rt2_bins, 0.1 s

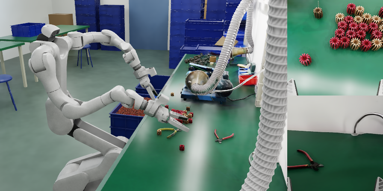R 518 -219 134, 91 3 -42, 2 -100 -2, 119. L 326 225 110, 50 0 -86, 0 -100 0, 119. Base. Camera 431 -1625 805, -10 93 -34, 99 10 0

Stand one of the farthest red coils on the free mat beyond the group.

0 128 128 128 128 128 128 3 128 128 128 128 128 128 2 131 126 128
